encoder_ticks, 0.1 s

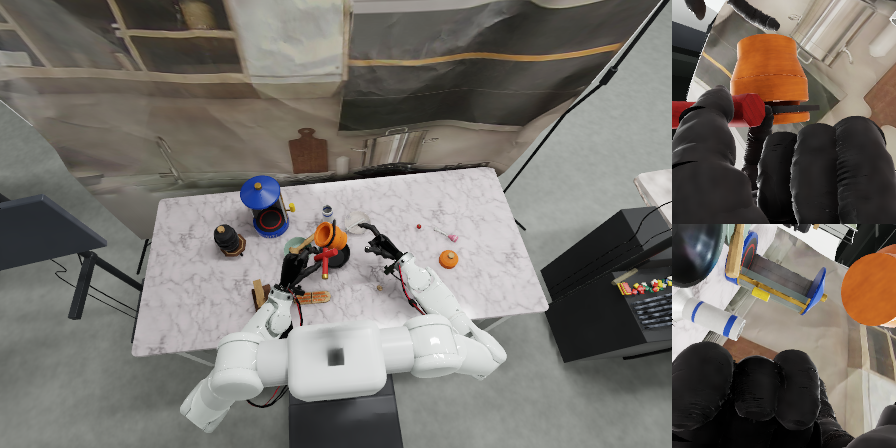R joints -96 -47 67 -95 13 -26 2, 422 -126 210, -2 96 26, -98 -7 21, 86, tips -41 -103 206, -39 -206 196, -12 -132 120, 20 -127 119, 24 -145 107. L joints 108 -55 -62 -113 41 -13 36, 355 31 273, 15 -99 8, 94 17 30, 21, tips -10 141 207, -4 164 191, -15 134 118, 3 130 109, 11 131 104. Camera -125 -11 1367, 48 -2 -88, -9 -100 -3
957,1513,2811,970,2193,1755,2070,86,-41,-103,206,-39,-206,196,-12,-132,120,20,-127,119,24,-145,107,3279,1417,1347,759,2516,1905,2462,21,-10,141,207,-4,164,191,-15,134,118,3,130,109,11,131,104

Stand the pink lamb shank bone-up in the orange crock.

921,1660,2897,897,2158,1835,2064,88,-41,-103,206,-38,-206,196,-12,-132,120,20,-127,119,24,-145,107,3279,1417,1347,759,2516,1905,2462,0,-11,141,207,-5,165,192,-15,134,118,3,130,109,11,131,104
